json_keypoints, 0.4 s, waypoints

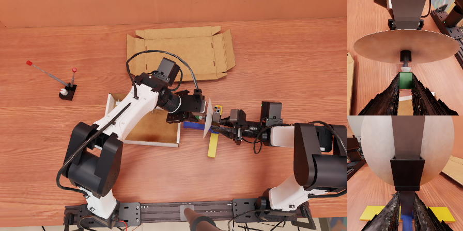R 275 -114 75, 22 95 -21, 97 -23 -2, 20. L 294 -37 124, -18 -68 -71, -97 23 3, 19. Camera 38 30 885, 33 0 -95, -3 -100 -1
{"right": {"points": [248.5, -228.5, 100.2, 255.7, -109.6, 75.4, 294.5, -118.8, 74.7]}, "left": {"points": [315.5, 44.5, 209.5, 274.4, -32.3, 124.6, 312.7, -41.3, 123.4]}}

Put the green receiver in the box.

{"right": {"points": [257.5, -244.6, 97.4, 278.5, -130.0, 65.1, 306.3, -138.9, 64.8]}, "left": {"points": [321.7, 49.7, 208.2, 291.1, -28.0, 121.4, 310.7, -32.1, 120.5]}}
